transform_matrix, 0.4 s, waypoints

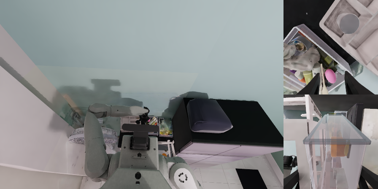R 75 -234 71, 98 -21 2, 1 -5 -100, 71. L 481 -28 166, 0 1 -100, 71 71 1, 35. Camera -62 -3 1315, 62 1 -78, 5 -100 2
right matrix: -0.213 0.008 0.977 0.075 -0.976 -0.046 -0.213 -0.234 0.044 -0.999 0.017 0.071; gripper: 0.071
left matrix: -0.706 0.708 0.003 0.481 0.708 0.706 0.010 -0.028 0.005 0.009 -1.000 0.166; gripper: 0.035

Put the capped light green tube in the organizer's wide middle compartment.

right matrix: -0.213 0.008 0.977 0.075 -0.976 -0.046 -0.212 -0.234 0.043 -0.999 0.018 0.071; gripper: 0.030
left matrix: -0.726 0.688 0.004 0.527 0.688 0.726 -0.001 -0.143 -0.003 0.002 -1.000 0.153
